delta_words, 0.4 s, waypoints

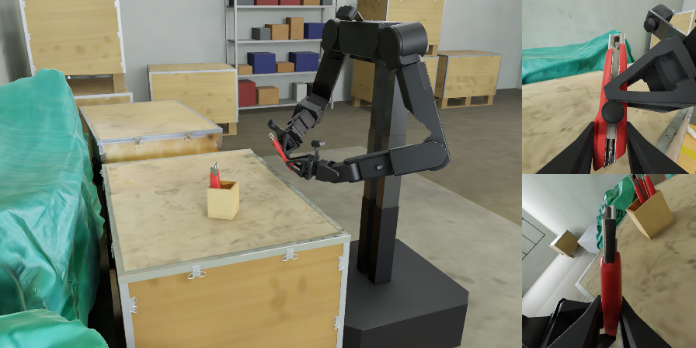R 79 495 1578, -26 19 -95, -69 64 32, 17. L 106 523 1558, -90 -8 42, 43 0 90, 31. Base. Camera 628, 0 34 94, 100 0 0

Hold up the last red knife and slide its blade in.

R right 11 down 18 near 6 tipright 1 close 1 L left 1 up 2 away 2 tipaway 0 close 16 B500500500
